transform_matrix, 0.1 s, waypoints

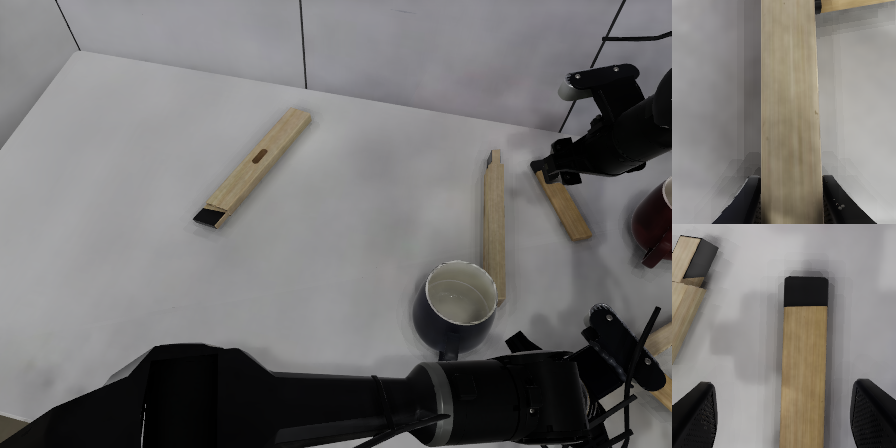R 539 -213 79, 35 21 -91, 49 -87 -2, 57. L 258 -230 25, 34 -37 -86, -74 -67 0, 22. Camera 30 -29 625, 54 14 -83, 25 -97 0
right matrix: 0.798 0.492 0.347 0.539 0.444 -0.870 0.213 -0.213 0.407 -0.016 -0.913 0.079; gripper: 0.057
left matrix: 0.580 -0.741 0.338 0.258 -0.641 -0.671 -0.372 -0.230 0.503 -0.002 -0.865 0.025; gripper: 0.022

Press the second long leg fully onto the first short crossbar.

right matrix: 0.815 0.461 0.350 0.546 0.413 -0.887 0.206 -0.223 0.406 -0.023 -0.914 0.078; gripper: 0.056
left matrix: 0.587 -0.740 0.329 0.255 -0.656 -0.673 -0.342 -0.227 0.475 -0.015 -0.880 0.018; gripper: 0.000
